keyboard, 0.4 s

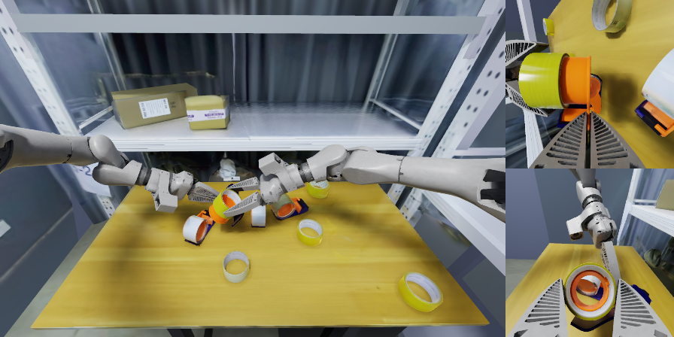R -72 461 474, -89 46 3, 1 -4 100, 94. L -123 510 538, 80 55 23, -57 82 4, 4. Base. Camera 649, 0 58 82, 100 0 0

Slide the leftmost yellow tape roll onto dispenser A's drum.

R> a11 f12 w1 x33 L> x4
